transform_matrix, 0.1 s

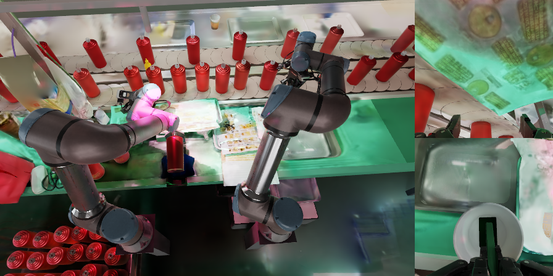R 639 -498 151, -14 -2 -99, -9 100 0, 13. L 635 379 136, 40 61 -68, -84 54 -1, 78. Camera -171 -8 1072, 52 -2 -86, -6 -100 -1
right matrix: -0.986 -0.092 -0.139 0.639 -0.090 0.996 -0.016 -0.498 0.140 -0.003 -0.990 0.151; gripper: 0.013
left matrix: -0.367 -0.841 0.397 0.635 -0.578 0.541 0.611 0.379 -0.729 -0.005 -0.684 0.136; gripper: 0.078

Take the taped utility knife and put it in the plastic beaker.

right gripper: 0.000
left matrix: -0.179 -0.961 0.209 0.626 -0.630 0.275 0.726 0.491 -0.756 -0.001 -0.655 0.106
